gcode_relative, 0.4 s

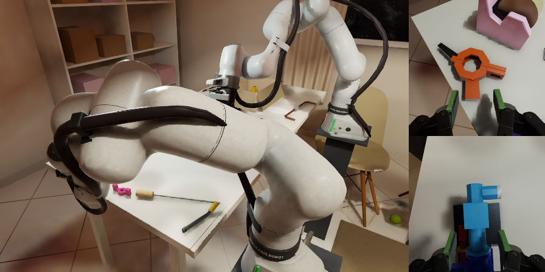R 374 91 148, -9 39 -92, 97 22 0, 57. L 754 516 33, 59 -39 -71, -53 -85 3, 48. Camera -104 936 642, 49 -73 -48, -83 -55 -1

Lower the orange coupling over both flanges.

T1 G91 G1 X0.0 Y0.0 Z0.0 A0.0 B0.0 C0.0 S56.4
T2 G91 G1 X5.3 Y-2.9 Z-6.4 A0.0 B0.0 C0.0 S48.6
